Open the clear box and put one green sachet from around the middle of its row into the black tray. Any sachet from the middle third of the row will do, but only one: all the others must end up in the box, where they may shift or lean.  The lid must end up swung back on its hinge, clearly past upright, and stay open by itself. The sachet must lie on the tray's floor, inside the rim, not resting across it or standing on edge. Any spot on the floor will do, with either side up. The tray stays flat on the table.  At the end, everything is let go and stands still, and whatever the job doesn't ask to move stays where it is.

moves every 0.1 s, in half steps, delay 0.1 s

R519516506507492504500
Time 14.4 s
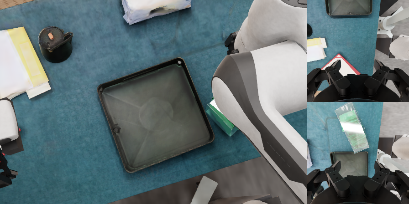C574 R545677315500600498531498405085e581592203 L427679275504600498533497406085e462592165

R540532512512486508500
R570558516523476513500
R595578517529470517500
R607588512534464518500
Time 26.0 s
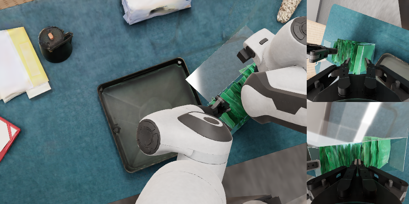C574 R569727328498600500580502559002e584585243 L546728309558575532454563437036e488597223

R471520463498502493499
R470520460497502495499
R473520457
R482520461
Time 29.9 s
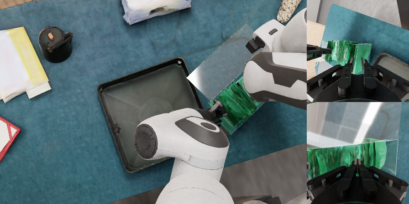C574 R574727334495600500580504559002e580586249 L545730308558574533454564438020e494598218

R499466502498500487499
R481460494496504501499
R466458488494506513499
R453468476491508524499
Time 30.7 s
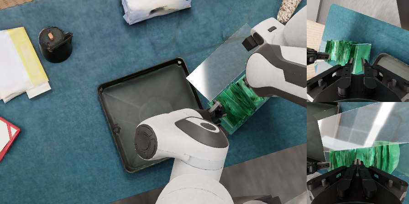C574 R564722329481598494581520556002e587586243 L545730308558574533454563438020e494598218

R487514473490500507499
R497510482494500500499
R500506492
R501504496
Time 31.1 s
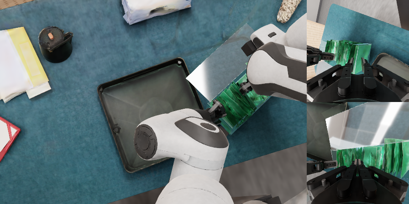C574 R561723325475596490580527554002e589586243 L545730308558574533454563438020e494598218

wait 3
R501504498496500499499
R498508493
R500506494
R501506496
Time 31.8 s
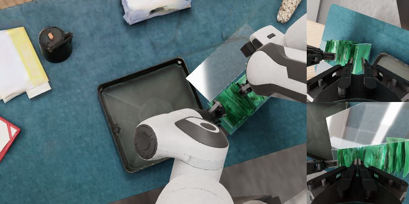C574 R561724324474596489579527554002e589586243 L545730308558574533454563438020e494598218

R502504499
R502504499
R502504499
R502504499
R502504501
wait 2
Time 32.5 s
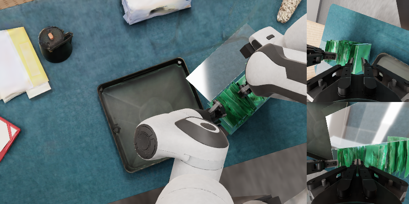C574 R561724324475596488579528554002e589586243 L545730308558575533454563438020e494598218

hold
R503498503
R503498505
R501496504
R501498504
hold
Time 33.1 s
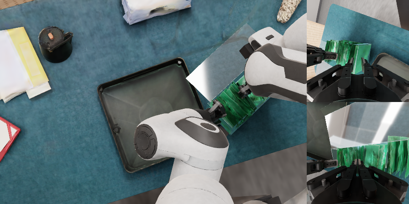C574 R561725324475596488580527554002e588586244 L545730308558575533454563438020e494598218

hold
R507508496497498495499
R513516489494498492499
R518522487492498491499
R521526485493498490499
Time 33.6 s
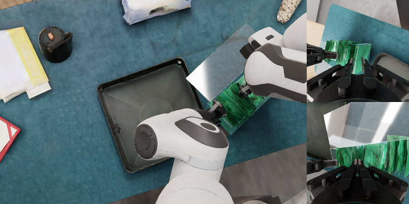C574 R562726323476596487580527554002e587586244 L545730308558575533454563438020e494598218

R515522490494498492499
R511520491495498494499
R502516486
R493516479
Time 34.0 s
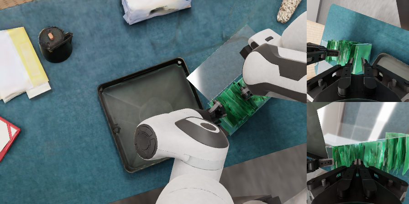C574 R563727323479597485581526553002e585586246 L545730308558575533454563438020e494598218

R487514473
R479514465
R472514459
R468514453
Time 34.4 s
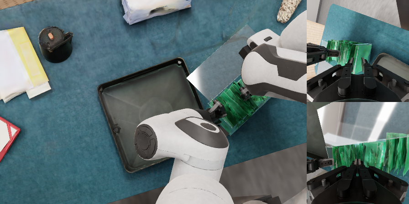C574 R563728323479597485581526553002e584586247 L545730308558575533454563438020e494598218

R472514454
R476514453
R476508460500500500499
R475502464503500503499
